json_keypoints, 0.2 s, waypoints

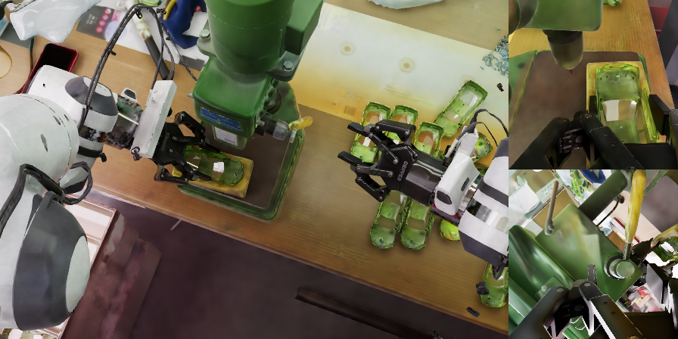R 419 -165 231, 56 78 -28, -66 22 -72, 53. L 423 82 102, -23 -79 -57, -96 28 0, 53. Camera 104 0 1097, 29 0 -96, -1 -100 0
{"right": {"points": [351.4, -259.1, 264.3, 442.6, -173.4, 256.9, 394.7, -157.6, 204.8]}, "left": {"points": [450.2, 176.7, 171.1, 387.7, 92.5, 102.2, 457.6, 72.0, 102.5]}}

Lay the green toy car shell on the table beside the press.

{"right": {"points": [351.5, -259.3, 264.3, 442.4, -173.3, 256.7, 395.0, -157.8, 205.1]}, "left": {"points": [449.4, 176.7, 173.5, 406.0, 87.1, 104.7, 437.3, 77.8, 104.7]}}
